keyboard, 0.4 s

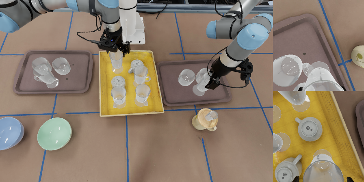R -75 656 520, 0 100 0, -97 0 25, 88. L 397 653 367, 0 100 0, -32 0 -95, 73. Camera 809, 5 91 42, 100 -5 0

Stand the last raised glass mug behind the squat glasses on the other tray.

R> f13 L> f21 x40
